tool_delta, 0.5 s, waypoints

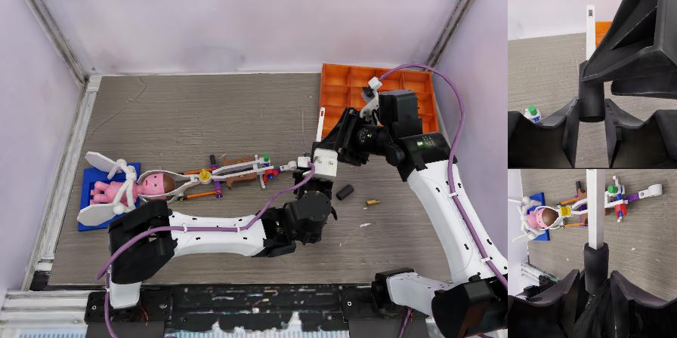R 144 705 446, -56 62 55, 75 66 3, 32. L 124 725 427, 19 2 98, 98 -2 -19, 24. Camera 962, -1 87 49, 100 2 0

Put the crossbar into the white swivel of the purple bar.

R500498485499500499499 L501500500500500499476
